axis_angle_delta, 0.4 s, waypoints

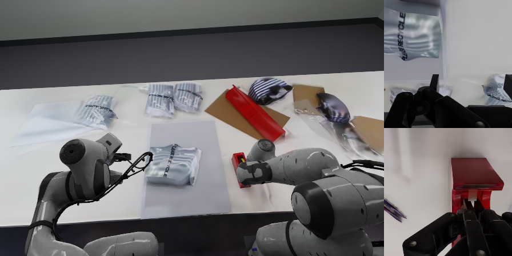R 375 -277 100, 13 1 -99, -6 100 1, 8. L 350 361 384, 46 3 -89, 1 100 3, 89. Camera -113 36 1123, 64 -2 -77, -7 -100 -3

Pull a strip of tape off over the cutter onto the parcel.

right position: 0.0 0.0 0.7; rotation: -0.11 0.99 0.00 5.1; gripper: 0.0
